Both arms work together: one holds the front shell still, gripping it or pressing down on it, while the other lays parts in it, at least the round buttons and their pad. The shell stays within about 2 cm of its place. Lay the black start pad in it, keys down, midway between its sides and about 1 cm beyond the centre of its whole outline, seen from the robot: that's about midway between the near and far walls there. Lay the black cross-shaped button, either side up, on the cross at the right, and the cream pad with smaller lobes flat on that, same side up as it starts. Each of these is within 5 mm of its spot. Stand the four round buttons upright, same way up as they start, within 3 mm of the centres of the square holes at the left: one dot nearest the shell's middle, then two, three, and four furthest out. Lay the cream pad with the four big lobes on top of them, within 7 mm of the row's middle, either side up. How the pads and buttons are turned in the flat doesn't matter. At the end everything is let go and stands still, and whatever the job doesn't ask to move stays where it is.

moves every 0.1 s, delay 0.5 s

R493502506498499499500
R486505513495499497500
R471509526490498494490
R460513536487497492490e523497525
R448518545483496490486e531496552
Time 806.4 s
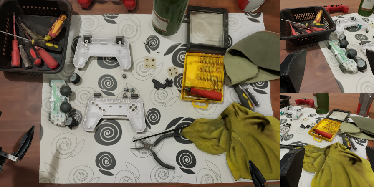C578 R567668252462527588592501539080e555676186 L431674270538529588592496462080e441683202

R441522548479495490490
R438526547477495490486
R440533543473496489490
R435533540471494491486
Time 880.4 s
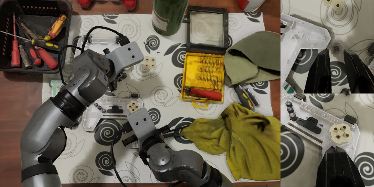C578 R496701276462566565587500550000e549680226 L488697304533593519548501412018e454650258

L499504499
L499503499
L500503499
L500503498
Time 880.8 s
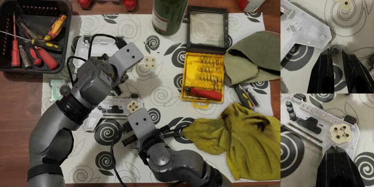C578 R496701276462566565587500550000e549680226 L489701303529593524562500422015e455654257

L500503498
L500502499
hold
hold
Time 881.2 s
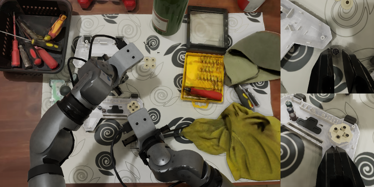C578 R496701276462566565587500550000e549680226 L489702303529593524563500422015e456655257

L500500500499500500493
L500500500500500500493
hold
hold
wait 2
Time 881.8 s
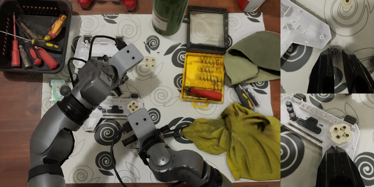C578 R496701276462566565587500550000e549680226 L489702303529593524563500422013e456655257

L499491499
L499482499499501500500
L493478493499512500500
L487480486499523500500
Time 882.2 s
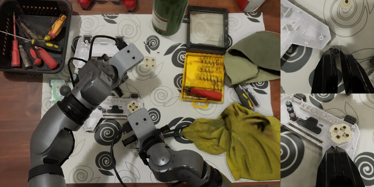C578 R496701276462566565587500550000e549680226 L489702303529593524563500422009e455655257

L482489480500532500500
L486494476500537499500
L485496476500539499500
L484497476500540499500
L481497476500540499500
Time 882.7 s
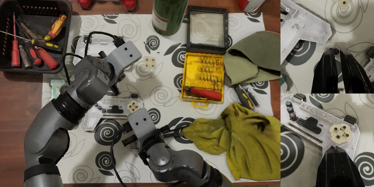C578 R496701276462566565587500550000e549680226 L486696302530593521558500418009e452651257

L480497477500539499500
L479498479500537499500
L479500480500534500500
L485509487500522500500
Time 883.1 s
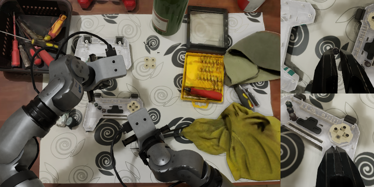C578 R496701276462566565587500550000e549680226 L479694295537593507520500402009e440646253

L491518493500511499500
L496514498500503499500
L499505501
hold
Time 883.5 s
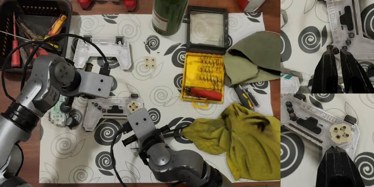C578 R496701276462566565587500550000e549680226 L472693287537592489473499404009e435645249

hold
hold
L501504501
L501509500
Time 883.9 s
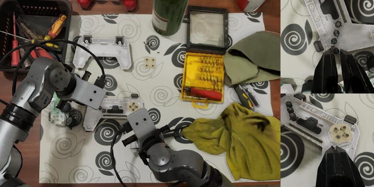C578 R496701276462566565587500550000e549680226 L468697284534593483459499409009e434647248

L501510500
L500510500
L500506500
L499503500
hold
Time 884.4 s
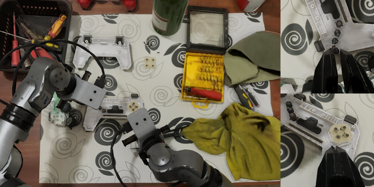C578 R496701276462566565587500550000e549680226 L468698284535592484459499409009e434647248

hold
hold
hold
L500501499499500500506
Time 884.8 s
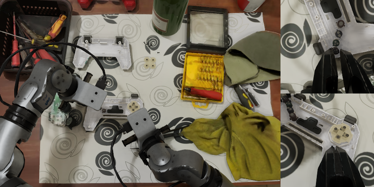C578 R496701276462566565587500550000e549680226 L469701284535592484459500409009e435649248

L500500499500500500506
hold
hold
hold
hold
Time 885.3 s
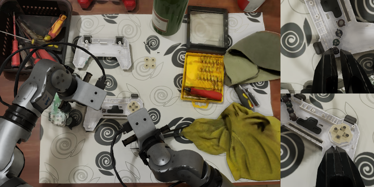C578 R496701276462566565587500550000e549680226 L468701284535592484459500409010e435649248

L500495500
L500490500
L508484507500494498500
L517479513501488496500
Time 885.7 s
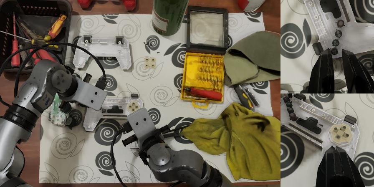C578 R496701276462566565587500550000e549680226 L468701284535592484459499409014e435649248

L529483522501478495509
L538489527502471493509
L541492531502466493511
L539492532502464493507
L538491532501464493509
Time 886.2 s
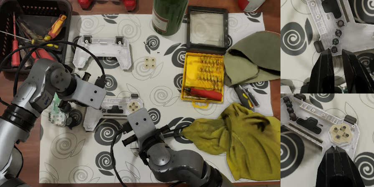C578 R496701276462566565587500550000e549680226 L468699284535592484461499408014e434648248

L537491532501463493507
L535491533502463494510
L533491534502463494507
L531493532502465494508
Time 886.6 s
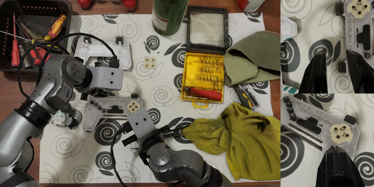C578 R496701276462566565587500550000e549680226 L482696294544590500497502400027e440648252

L529496531501467494506
L516505521501478497500
L504514512501489499500
L499509507502496500500
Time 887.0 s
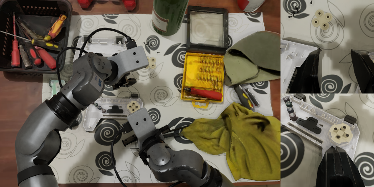C578 R496701276462566565587500550000e549680226 L497695304546586521539502408040e452651257

L503502504
L503497502
L504496502503502501500
L504496502503502501500
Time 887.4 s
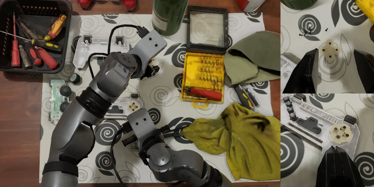C578 R496701276462566565587500550000e549680226 L506696311542584535567498426047e467653259

L503497501502502501500
L503497501
L503498501
L502498501
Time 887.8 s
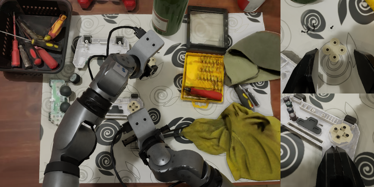C578 R496701276462566565587500550000e549680226 L505699312541584537570498428047e467654258

hold
hold
hold
L500508500
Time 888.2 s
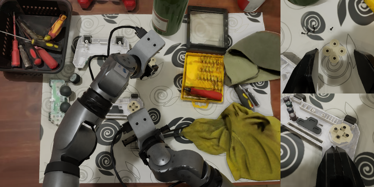C578 R496701276462566565587500550000e549680226 L506698312541583538569499427047e467654258

L500516500
L499519501
L498519500
L499513499
L499508499
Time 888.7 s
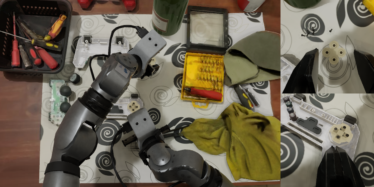C578 R496701276462566565587500550000e549680226 L506698313541583538568500427047e468654258

L499505499
L500504498
L500503498
L500503498
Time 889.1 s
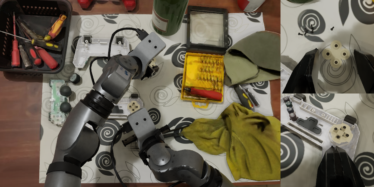C578 R496701276462566565587500550000e549680226 L506703313541583538568500427047e469655258

L500503498
L500503498
L499503498
L499503498
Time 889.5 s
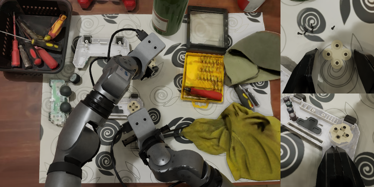C578 R496701276462566565587500550000e549680226 L506703313541583539568500427047e469656257

L500503498
L499503499
L499503499
L499503499499500500486
L498502499499500501486
L498502499500499501492
L497502499
L498502499
